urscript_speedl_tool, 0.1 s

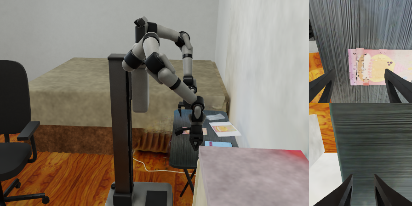R 212 741 1356, 1 100 0, 11 0 99, 28. L 209 742 1777, 0 100 0, 99 0 -10, 68. Base. Camera 822, 0 34 94, 100 0 0

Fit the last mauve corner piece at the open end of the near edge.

speedl(in_tool([0.000, 0.000, 0.000, 0.00, 0.00, 0.00]), a=5) # right
rq_move(178) # right
speedl(in_tool([0.023, 0.076, -0.133, -0.14, 0.02, 0.00]), a=5) # left
rq_move(0) # left
set_base([0.000, 0.000, 0.00])
